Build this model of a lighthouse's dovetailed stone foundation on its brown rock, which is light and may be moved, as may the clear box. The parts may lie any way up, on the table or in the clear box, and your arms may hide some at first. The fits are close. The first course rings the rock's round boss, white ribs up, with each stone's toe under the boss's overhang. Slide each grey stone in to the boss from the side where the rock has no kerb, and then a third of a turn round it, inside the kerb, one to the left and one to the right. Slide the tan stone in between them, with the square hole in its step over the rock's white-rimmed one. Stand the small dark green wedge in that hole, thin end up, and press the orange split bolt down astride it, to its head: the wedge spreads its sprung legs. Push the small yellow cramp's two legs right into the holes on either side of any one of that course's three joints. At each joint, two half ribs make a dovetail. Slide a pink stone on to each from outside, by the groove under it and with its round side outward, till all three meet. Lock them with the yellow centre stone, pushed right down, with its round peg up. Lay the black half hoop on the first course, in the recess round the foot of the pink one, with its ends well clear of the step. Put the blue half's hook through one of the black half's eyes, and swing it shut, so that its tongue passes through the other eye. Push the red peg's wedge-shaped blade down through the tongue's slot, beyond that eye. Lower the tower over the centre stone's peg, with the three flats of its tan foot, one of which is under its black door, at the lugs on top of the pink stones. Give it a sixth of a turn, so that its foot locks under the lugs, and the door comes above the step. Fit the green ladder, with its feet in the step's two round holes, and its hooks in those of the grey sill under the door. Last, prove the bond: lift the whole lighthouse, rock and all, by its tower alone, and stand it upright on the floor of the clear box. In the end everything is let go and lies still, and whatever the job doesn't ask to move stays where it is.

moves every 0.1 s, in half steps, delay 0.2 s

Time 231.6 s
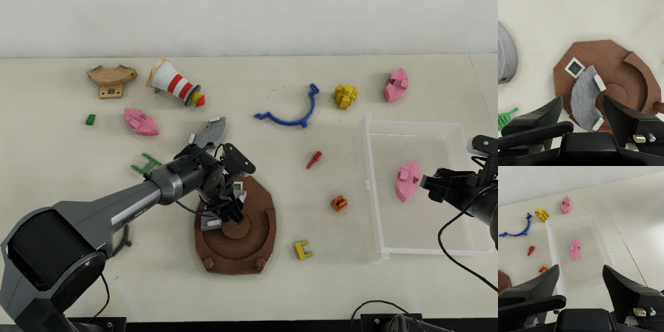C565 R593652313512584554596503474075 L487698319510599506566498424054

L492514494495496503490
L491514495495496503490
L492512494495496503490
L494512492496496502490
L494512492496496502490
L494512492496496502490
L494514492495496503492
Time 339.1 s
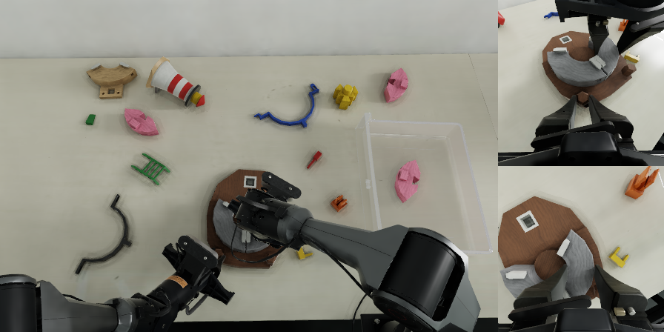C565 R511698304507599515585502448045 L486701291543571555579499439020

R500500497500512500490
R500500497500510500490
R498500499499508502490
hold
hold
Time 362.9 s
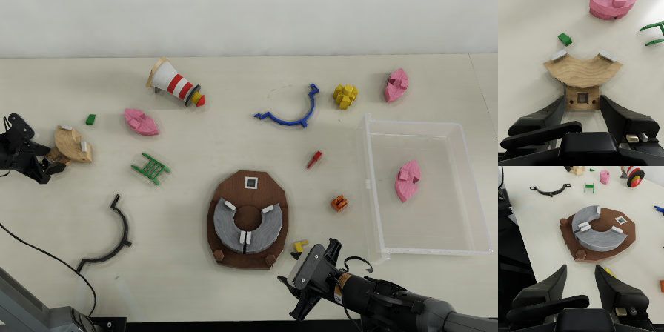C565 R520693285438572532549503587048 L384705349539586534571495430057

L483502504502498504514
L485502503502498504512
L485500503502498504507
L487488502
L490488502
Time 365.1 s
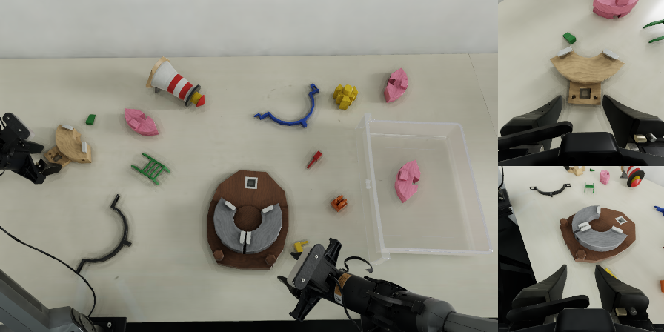C565 R520693285438572532549503587048 L381702348537586535572498431068

L514482493474470494500
L518490497470464492500
L524492500470462492500
L523494498470460495500
L520492501473458498500
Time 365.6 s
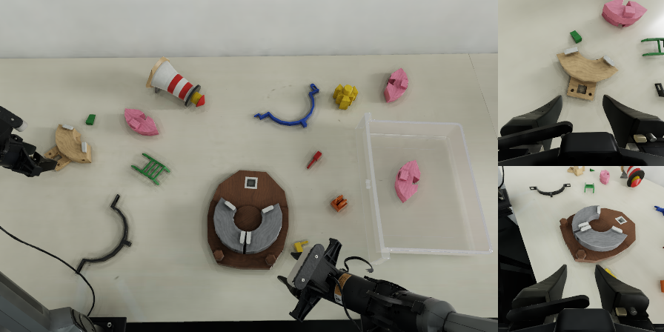C565 R520693285438572532549503587048 L382698347533590528584485448068

L517492501474458499500
L516492503476456500500
L515492505477456502500
L515492505479454506500
L515492507482454506500
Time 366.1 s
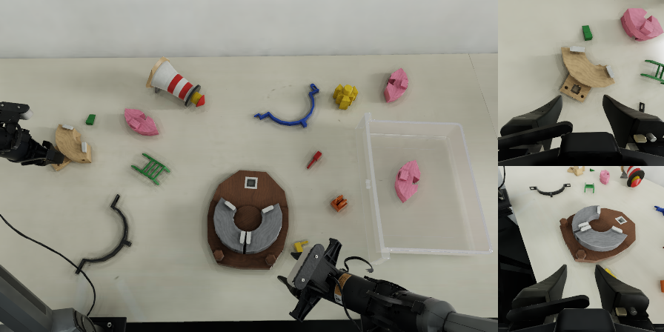C565 R520693285438572532549503587048 L385696348526595519595478478068

L513492509484454507500
L511492509485454508500
L509490511488452508500
L509488511489452509500
L510488513494452510500
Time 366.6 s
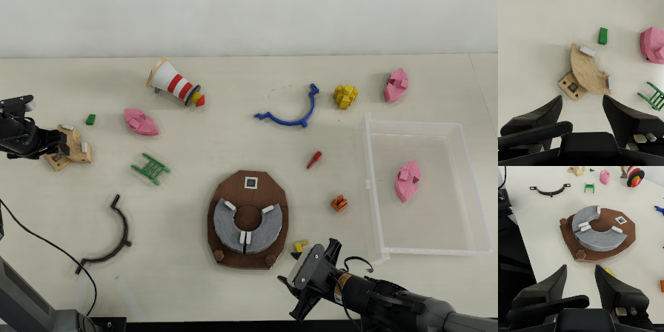C565 R520693285438572532549503587048 L388695350516598514598483512068

L508488515495452512500
L510488516498452512500
L508488518500452513500
L507486519502452513500
L506488521504454511500
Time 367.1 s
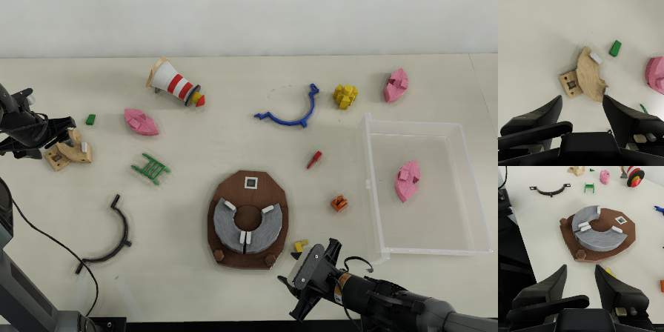C565 R520693285438572532549503587048 L390693353504599512589491544068

L505488522507458511500
L504492520506468508500
L503500518506474508500
L503506518506476508500
L501508517508482506500
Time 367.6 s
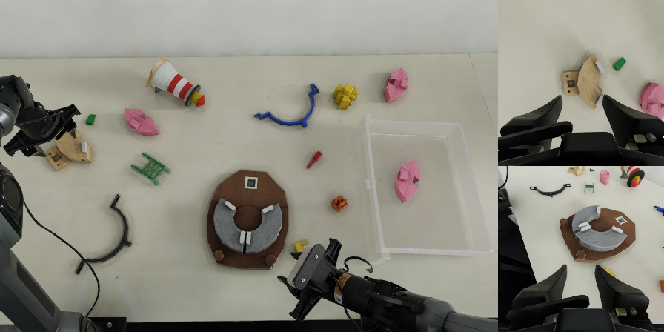C565 R520693285438572532549503587048 L390691355494599512575497567068

L501508514506490505500
L499508510
L500510506
L500510506
L502510504
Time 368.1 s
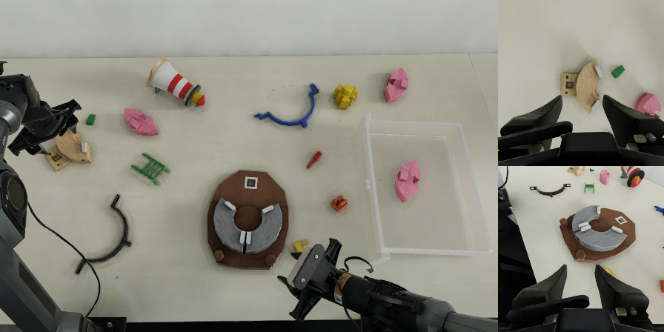C565 R520693285438572532549503587048 L390691357490598514569497572068

L502510504
L502510501
L500508500
L500506497
L500504497
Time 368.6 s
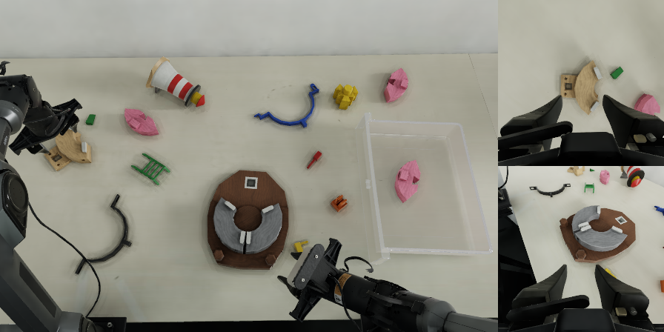C565 R520693285438572532549503587048 L390691358489598515569497572068

hold
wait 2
L499518507500506500500
L501534511500510500500
L500538513499512502500
L498536509499508502500
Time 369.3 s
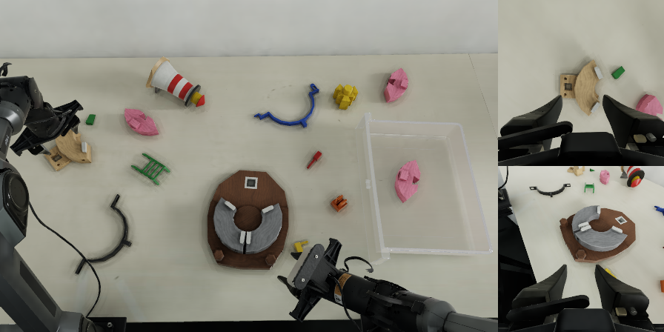C565 R520693285438572532549503587048 L390694359489598515570497571068

L496528507
L496522505
L496518505
L496516505
L495516503
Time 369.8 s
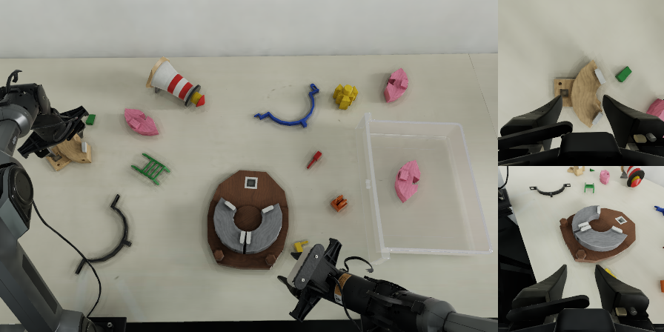C565 R520693285438572532549503587048 L390701360489598514572498569068

L496516502
L496512502
L497506500
hold
hold
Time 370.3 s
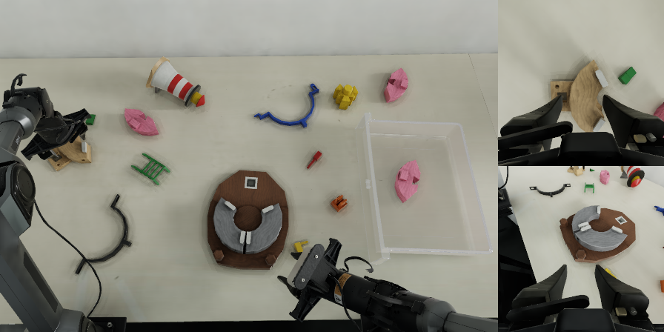C565 R520693285438572532549503587048 L390704360489598514572498569068

hold
L497500500500502500466
L497500500500502500466
L500498500500502500480
L500498500500500500490
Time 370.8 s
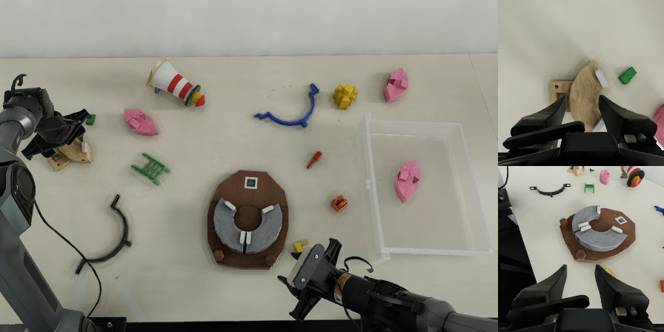C565 R520693285438572532549503587048 L390704360489598514573498568045

L500500500500500500490
L500500500500500500490
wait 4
L502480501
L502460501
L523440507500512500490
L545422518503524500490
L566420525504536501490
L583428529506544500490
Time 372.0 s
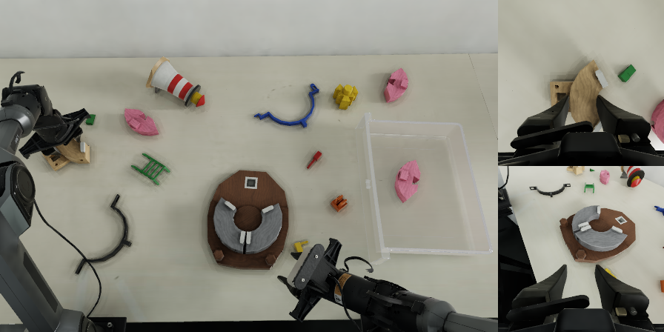C565 R520693285438572532549503587048 L391700360490599512576500565045

L564448520504532498490
L566456515503532497490
L575456514501536498490
L585454515503544500490
L595454515504548498490
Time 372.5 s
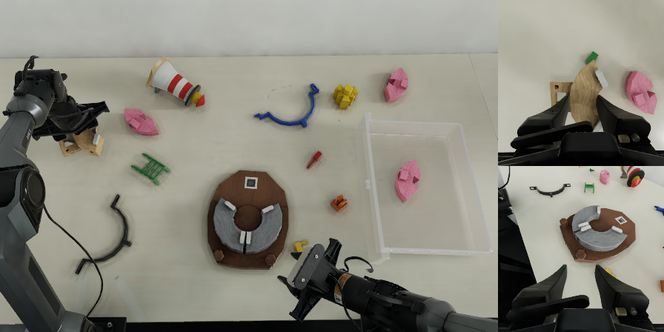C565 R520693285438572532549503587048 L405693363494599514591500542045

L597456512504548498490
L594460510504548498490
L593462505504548498490
L592464503504548498490
L593464498504546498490
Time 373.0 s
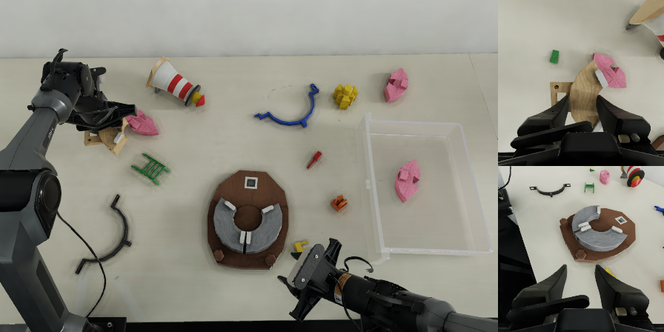C565 R520693285438572532549503587048 L423689364499599514600500508045

L595464497504546498490
L595466494504548498490
L592468491505548497490
L593468487505548497490
L591470486505548497490
